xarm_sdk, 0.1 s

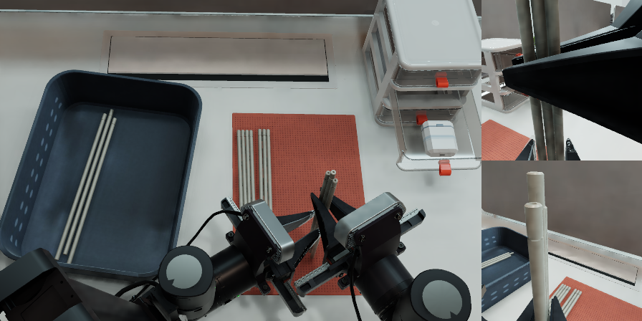R 329 -135 182, 86 50 -3, 50 -86 6, 8. L 321 -129 128, 51 -86 4, -86 -51 0, 19. Camera 4 0 861, 49 -5 -87, -2 -100 5
right.set_servo_cartesian([329.2, -134.8, 181.9, 117.9, -86.4, 92.4])
right.set_gripper_position(79)
left.set_servo_cartesian([321.1, -128.8, 127.9, 4.6, -87.7, 116.4])
left.set_gripper_position(184)

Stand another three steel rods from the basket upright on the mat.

right.set_servo_cartesian([329.2, -134.8, 181.9, 119.6, -86.3, 90.8])
right.set_gripper_position(68)
left.set_servo_cartesian([320.9, -128.9, 127.3, -2.0, -88.1, 123.0])
left.set_gripper_position(323)
